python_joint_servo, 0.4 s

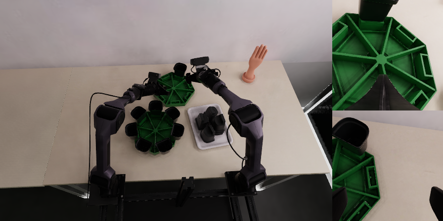R joints 24 122 -95 -25 35 30, 526 -138 170, 66 0 -75, 11 -99 9, 99. L joints -20 125 -83 -81 23 81, 507 48 91, 53 -60 -60, -57 -77 27, 0. Camera -178 41 1010, 50 0 -86, -1 -100 -1
right.servo_j([0.416, 2.135, -1.660, -0.434, 0.609, 0.520])
right.gripper.move(0.099)
left.servo_j([-0.358, 2.188, -1.457, -1.418, 0.407, 1.414])
left.gripper.move(0.000)

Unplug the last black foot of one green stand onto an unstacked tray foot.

right.servo_j([0.438, 2.298, -1.870, -0.557, 0.568, 0.660])
right.gripper.move(0.100)
